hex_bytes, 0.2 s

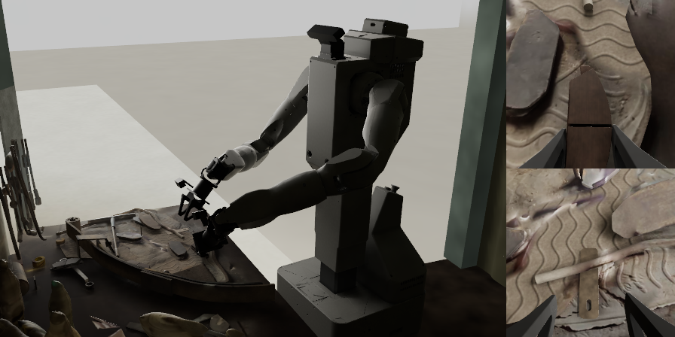R -253 819 1743, -58 72 -38, -45 11 89, 56. L -168 851 1545, -36 75 56, 83 -1 56, 37. Base. Camera 876, 0 34 94, 100 0 0

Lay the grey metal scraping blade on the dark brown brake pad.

73277D82C81E7B57DF63A7E67D47D47C2818857FFF800800800
